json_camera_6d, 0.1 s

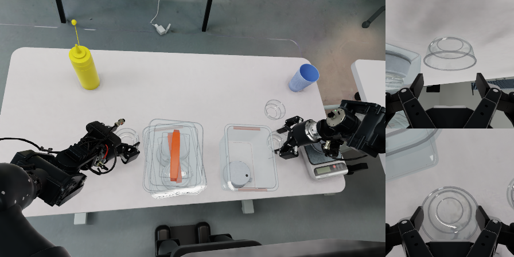R 303 48 918, -41 25 88, 29 -87 39, 79. L -209 24 815, 30 -26 92, -80 -60 9, 87. Camera 851, 17 -35 -92
{"right": {"position": [0.303, 0.048, 0.918], "rotation": [-0.865, -0.417, -0.279, 0.295, -0.873, 0.389], "gripper": 0.079}, "left": {"position": [-0.209, 0.024, 0.815], "rotation": [-0.526, 0.757, 0.387, -0.796, -0.598, 0.088], "gripper": 0.087}}

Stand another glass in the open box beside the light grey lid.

{"right": {"position": [0.311, 0.028, 0.872], "rotation": [-0.834, -0.495, -0.244, 0.382, -0.837, 0.392], "gripper": 0.072}, "left": {"position": [-0.209, 0.024, 0.815], "rotation": [-0.526, 0.757, 0.387, -0.796, -0.598, 0.088], "gripper": 0.087}}
